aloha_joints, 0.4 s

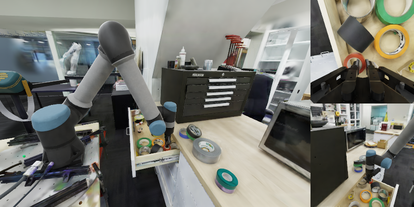R joints -199 -52 116 -154 -90 -176, 543 -46 -65, -1 1 -100, 39 92 1, 14. Camera 194 -533 462, 43 83 -36, 89 -45 2
[-3.478, -0.899, 2.031, -2.693, -1.566, -3.072, 0.17]

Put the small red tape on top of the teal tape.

[-3.491, -1.154, 2.028, -2.443, -1.567, -3.034, 0.00]
